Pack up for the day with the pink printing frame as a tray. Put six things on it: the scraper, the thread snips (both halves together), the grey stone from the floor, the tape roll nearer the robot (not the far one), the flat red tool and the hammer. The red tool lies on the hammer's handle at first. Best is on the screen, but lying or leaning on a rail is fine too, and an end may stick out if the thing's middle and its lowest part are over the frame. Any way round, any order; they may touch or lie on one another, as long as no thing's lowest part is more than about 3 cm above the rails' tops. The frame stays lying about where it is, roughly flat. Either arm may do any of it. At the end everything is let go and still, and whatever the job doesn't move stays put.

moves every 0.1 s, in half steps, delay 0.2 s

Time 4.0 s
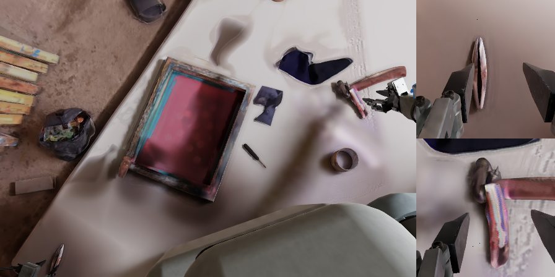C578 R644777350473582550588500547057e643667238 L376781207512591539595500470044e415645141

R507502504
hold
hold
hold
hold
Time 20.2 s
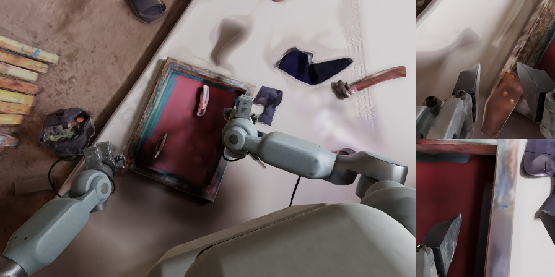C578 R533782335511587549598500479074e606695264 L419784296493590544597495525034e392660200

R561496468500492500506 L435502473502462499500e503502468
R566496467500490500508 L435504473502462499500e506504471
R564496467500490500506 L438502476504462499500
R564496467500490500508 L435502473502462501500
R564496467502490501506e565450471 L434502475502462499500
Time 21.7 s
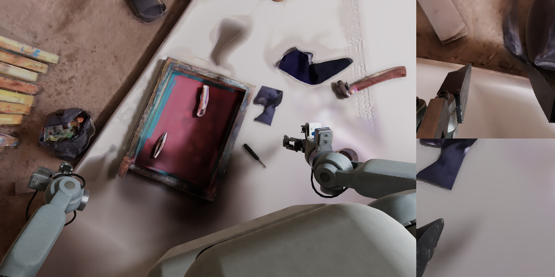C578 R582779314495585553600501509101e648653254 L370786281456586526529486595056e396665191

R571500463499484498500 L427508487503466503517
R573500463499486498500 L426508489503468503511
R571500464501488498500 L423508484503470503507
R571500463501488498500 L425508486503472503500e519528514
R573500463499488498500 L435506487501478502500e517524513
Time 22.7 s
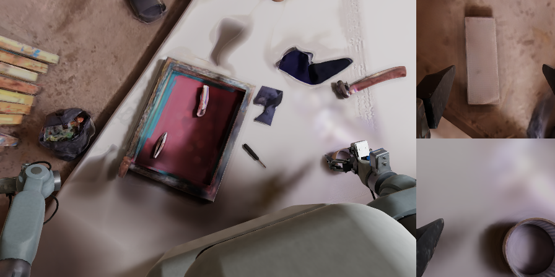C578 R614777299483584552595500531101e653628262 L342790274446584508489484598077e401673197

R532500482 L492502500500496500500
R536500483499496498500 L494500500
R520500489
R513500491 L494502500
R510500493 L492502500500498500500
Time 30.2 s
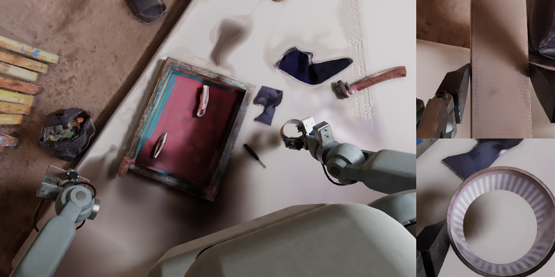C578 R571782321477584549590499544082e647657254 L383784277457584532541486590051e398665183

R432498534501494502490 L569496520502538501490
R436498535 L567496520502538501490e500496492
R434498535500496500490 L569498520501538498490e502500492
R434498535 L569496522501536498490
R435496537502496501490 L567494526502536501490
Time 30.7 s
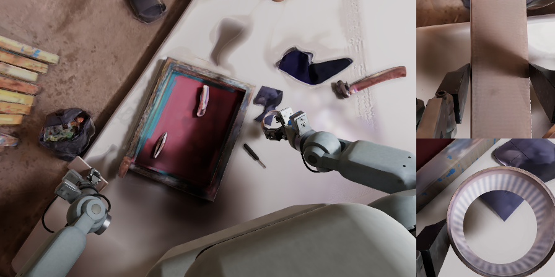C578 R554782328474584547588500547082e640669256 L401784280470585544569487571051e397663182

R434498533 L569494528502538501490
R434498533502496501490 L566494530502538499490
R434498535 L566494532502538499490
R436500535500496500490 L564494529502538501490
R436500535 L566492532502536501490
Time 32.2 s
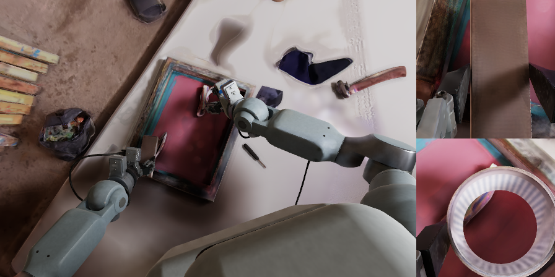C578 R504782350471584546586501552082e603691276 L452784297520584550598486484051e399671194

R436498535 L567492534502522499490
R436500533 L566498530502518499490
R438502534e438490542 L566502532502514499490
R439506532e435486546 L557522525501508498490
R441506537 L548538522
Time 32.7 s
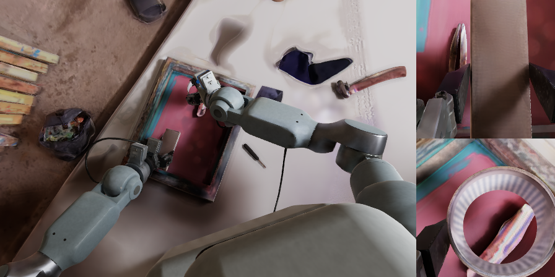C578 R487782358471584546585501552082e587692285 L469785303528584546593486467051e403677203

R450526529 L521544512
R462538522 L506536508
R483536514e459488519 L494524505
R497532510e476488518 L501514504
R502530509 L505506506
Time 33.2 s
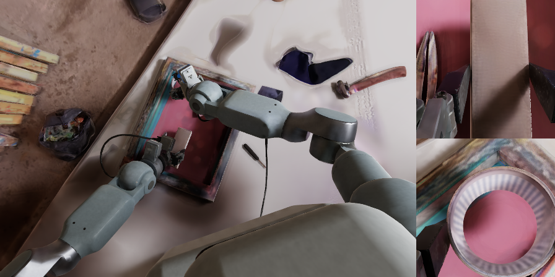C578 R475788363471584546586501552082e573690290 L474794305529585545593486466051e408682208

R504530501 L503504503
R502522501 L503504503
R502516501 L503506503e499498512
R500514500 L505508504e499498512
R500514500e493492510 L502508507
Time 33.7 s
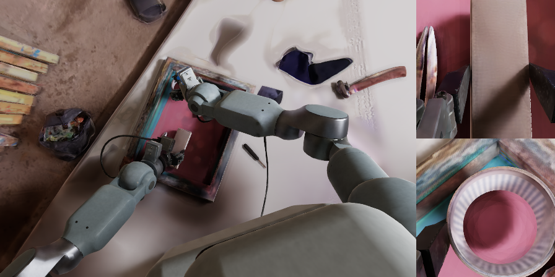C578 R476793365472584547585500552082e569689292 L475797305529584545593486466051e409683209

R500514500e492490512 L499506510
R501510502 L502506509
R499510502 L502502507
R500512500 L502498507
R500508500 L501496504
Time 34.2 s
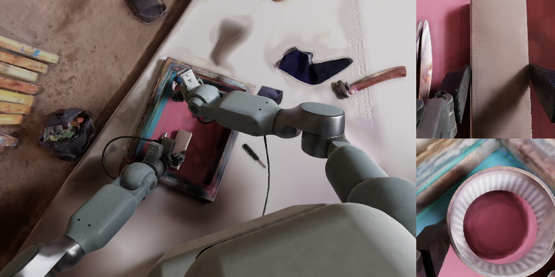C578 R476796365472584547585500552082e567688293 L475799306529584545593486466051e410684210

R500504500 L501496504
L501496504
L501496504
L501496504
L501498504
L501498502
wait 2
R500500500500498500521 L500498500500500500517
R500500500500498500521 L500498500500500500518
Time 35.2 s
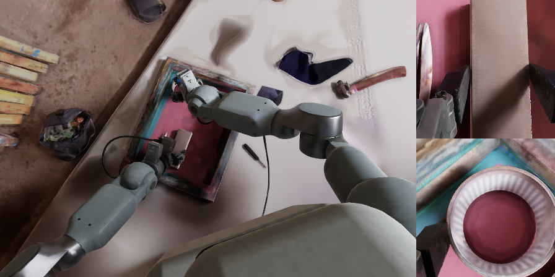C578 R475797365472584547585500552082e567688293 L475799306529584545593486466051e410684210

R504500501500500500519 L500500500500500500516
R503500503500500500506 L497504497499500502506
L497504497
L497504495
L499504496
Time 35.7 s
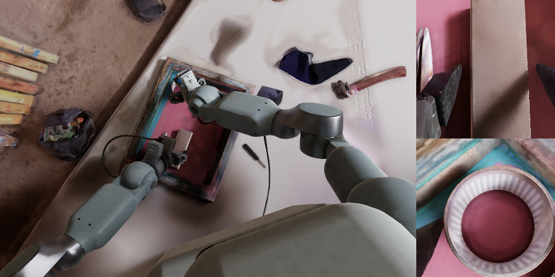C578 R476797365471584547585500553101e568688293 L475798307529584546593486466068e409683210

R502474501 L499478496
R502448501 L499454498
R516436503 L488434499
R532440499 L476430495502502501500
R556460500 L459440492503506503500
R560476495 L453450490505508504500
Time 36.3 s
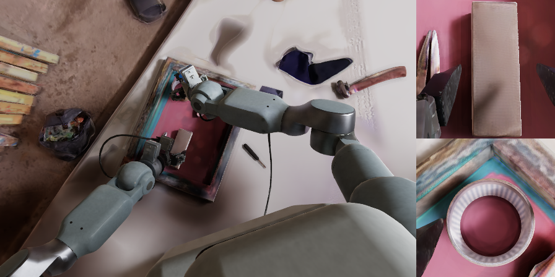C578 R481787366472584547585499552101e576686295 L472789304529585545593487466068e405678207

R564488494498500499494 L446460486503508505500
R568494495498500499494e563480504 L444464484503506505500
R568496497500500500492e562476501 L444466484505508506500
R569496499500498500495 L443468481505510506500
R566496496499498502495 L442468483502510507500
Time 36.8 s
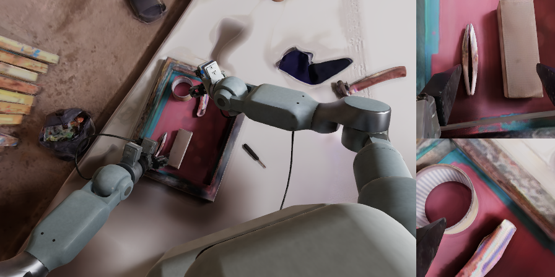C578 R498784366472584547585499552095e593682295 L458779300528585545591492459068e396667201

R570500495 L442468483502508507500
R571502494500500500495 L444468484505508506500
R568500495 L445470482505508506500
R568498495500500500495 L456476485503506503500
R570498497 L471482492
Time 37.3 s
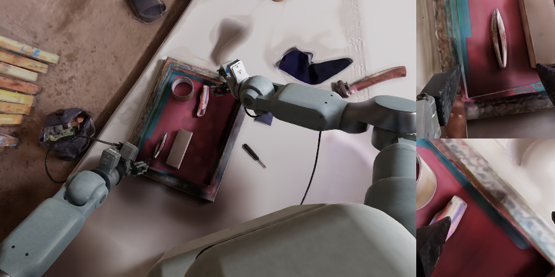C578 R516783366472584547585500552088e608676293 L443772295526585545588498452068e390656196

R571500498498504499495 L485488496
R571500498498510499500 L488490499501502502500
R570498497496516499494 L492492500
R570498497496520499500 L492492500
R569498499496522501495 L492492500
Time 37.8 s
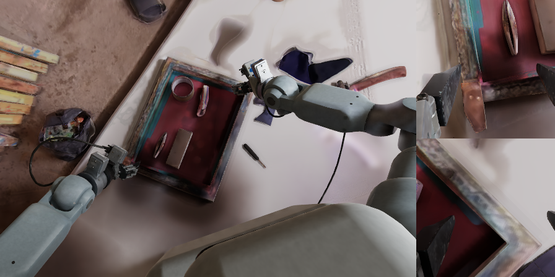C578 R535783366476585547589500546082e618671289 L438769293526585546587500451068e388650193

R571500498496524501500 L490492499
R573498499496528499495 L490492499
R570498497494528498500 L490492499
R567498499494528500494e520502473 L495494503
R570496502496530501500e519504470 L499494504
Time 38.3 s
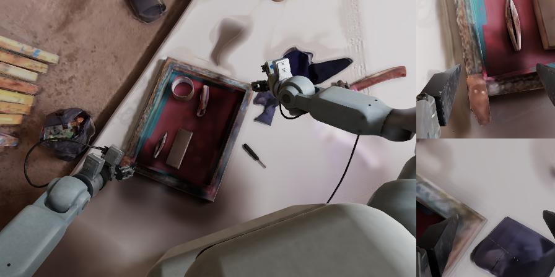C578 R553782366487587548597501525076e625669284 L435769292526585546587500450068e388649192

R573500499495534503495 L501496504
R573498499493534502500 L501496502
R573498500494534500495 L501496502
R574496503496534501500 L499496502
R575500501495536503500
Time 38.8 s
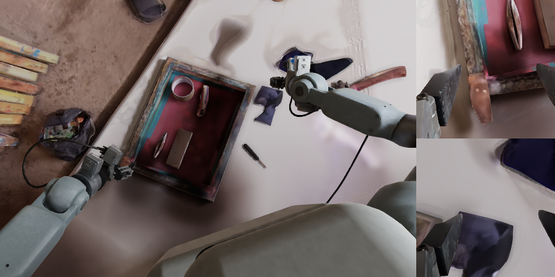C578 R571781367500589545600502495069e629668280 L435768292526585546587500450068e388648192

R579500502493536502500
R577498502493536502500
R577498502496536501500e507506483
R577500502496536501500e506508481
R575502499494538505500
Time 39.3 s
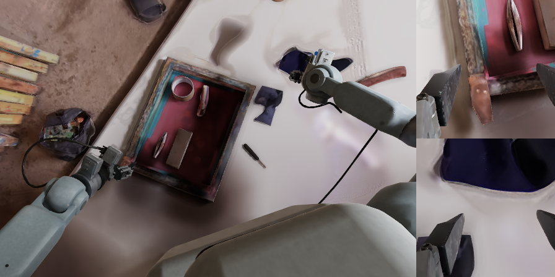C578 R590781367511591539593504465067e632667277 L435768293526585546587500450068e388648192

R577498502496536505500
R580498503497536503500
R579500500495534503500
R577498500495534503500
R581498501497532503500
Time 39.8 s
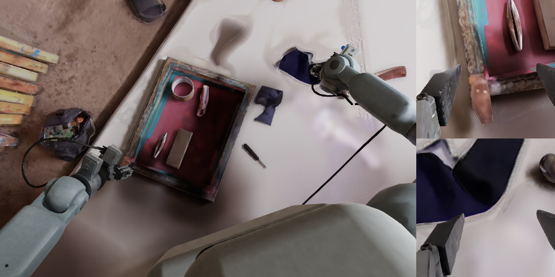C578 R607781367518594530578505437067e633667275 L435768293526585546587500450068e388648192

R579498500499532504500
R579500500497530503500e501506490
R577500500497528503500e498508491
R573500499499526504500
R568500497499522504500
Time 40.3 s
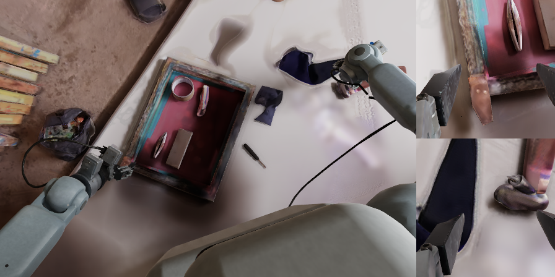C578 R626780368521595523558506419067e634667274 L435768293526585546587500450068e388648192

R552500499499516502500
R542500500499512502500
R531500501499510502500
R530498503500508500500
R520498502
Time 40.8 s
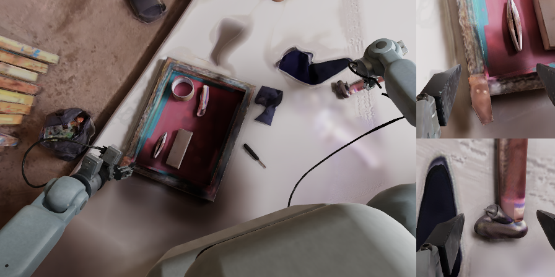C578 R638780367522596519546507411067e634667273 L435768293526585546587500450068e388648192

R515498500500504500500
R512498501
R515500500499504502500
R515500500
R516498503
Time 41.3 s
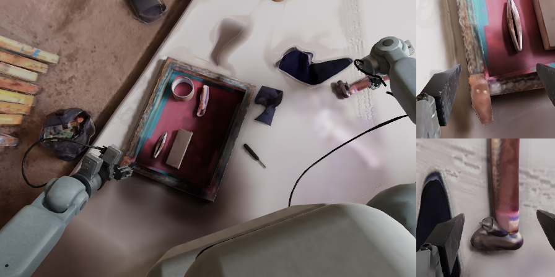C578 R642780367522596518543507410067e634666274 L435768293526585546587500450068e388648192

R514498502500504500500
R512500501
R508500500
hold
hold
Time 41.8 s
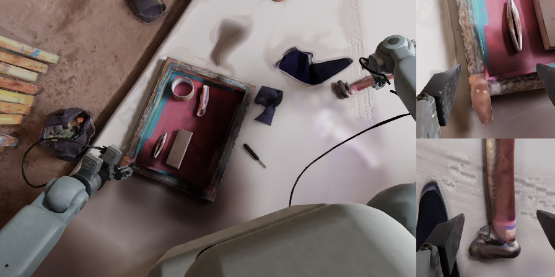C578 R645780368523596517541506409067e634666274 L435768293526585546587500450068e388648192

hold
R509518505
R521534508498500499500
R531550507494502498500
R535554510494502498500
R526534505
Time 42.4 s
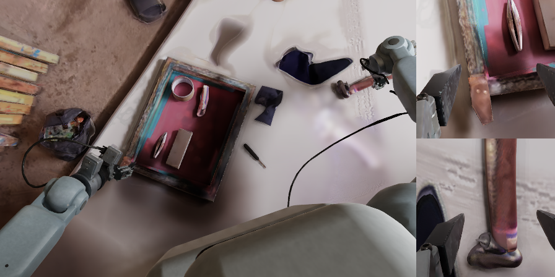C578 R648786369523596516542505409067e630669277 L435768293526585546587500450068e388648192

R519530499
R512534501
R507538498
R507528498
R507520498
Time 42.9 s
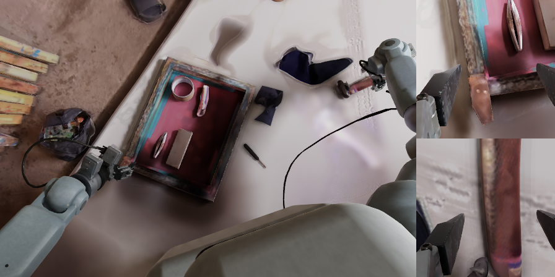C578 R651795371523596515541504409067e622673283 L435768293526585546587500450068e388648192

R502516499
R502514499
R502512499
R501512498
R501512498
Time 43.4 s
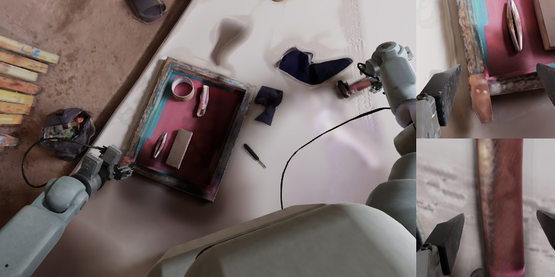C578 R652799371523596515541504409067e618675286 L435768293526585546587500450068e388648192

R501512498
R502512499
R502512499
R501506498
hold
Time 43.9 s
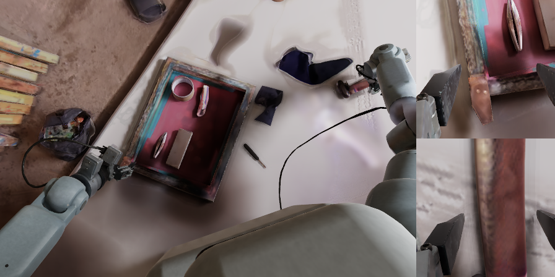C578 R652802371523596515541504409067e614676289 L435768293526585546587500450068e388648192

hold
hold
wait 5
R500500500499500498460
R500500500499500498460
R498500501500500500460
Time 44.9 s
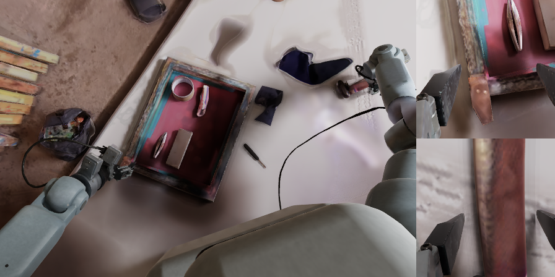C578 R652802370524596514541503409057e613676289 L435768293526585546587500450068e388648192

R499500502502500501460
R499500502500500500460
R499500502500500500460
R488478497
R477456493
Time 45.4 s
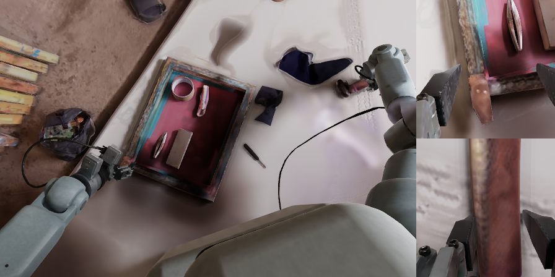C578 R652802370524596514541503409042e616675287 L435768293526585546587500450068e388648192

R469434493
R456428493
R445442488502492501490
R437460486502490501490
R431476478500488500490
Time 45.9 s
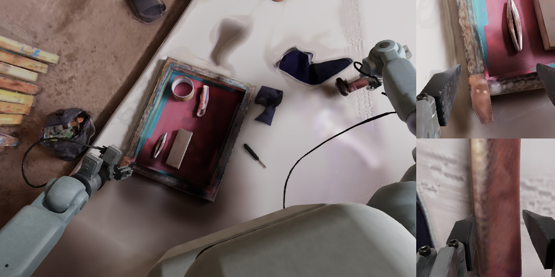C578 R645789367524596514541503409042e627672278 L435768293526585546587500450068e388648192

R431482478500486500490
R433488478500486500490e510506474
R434494477500486500490e505510474
R432498476501486502490
R434496477500482500490
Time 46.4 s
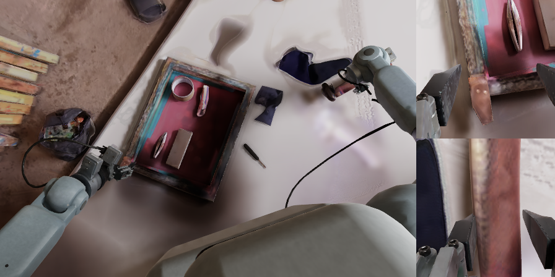C578 R628786361522596516551503414042e632671271 L435768293526585546587500450068e388648192

R436494477501480498490
R434496477501480498490
R434498475500480500490
R434498477500480500490
R434496477500478500490
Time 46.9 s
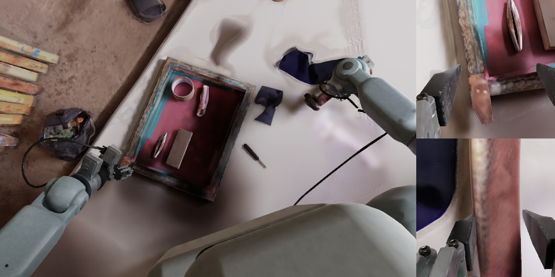C578 R611786354519596520564503423042e633672268 L435768293526585546587500450068e388648192

R432496476500478500490e496514486
R433498474500478500490e494516486
R430498475500478500490
R434496477500478500490
R432498476500478500490
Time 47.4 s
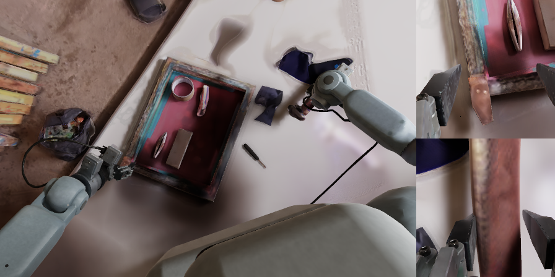C578 R594785348515596523578503437042e632674266 L435768293526585546587500450068e388648192

R431496478502478501490
R430496477502478501490
R431496478500478500490
R431498478500478500490
R431496480502480501490e479524494
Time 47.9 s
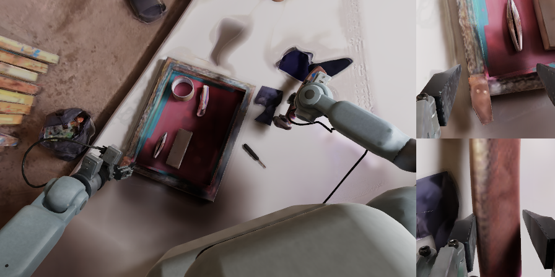C578 R577786341510596525588503453042e630677265 L435768293526585546587500450068e388648192

R431494478500482500490e477526493
R430496475500484500490
R433496480502482501490
R431496480502484501490
R431496478500486500490
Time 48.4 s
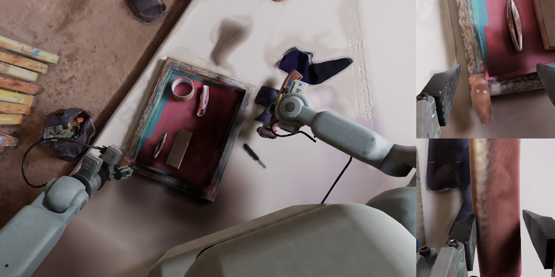C578 R560786335506596527595503468042e625682265 L435768293526585546587500450068e388648192

R429496479500486500490
R430494482502488501490
R433494480502492501490
R431496478e457534492
R431496480e450536492
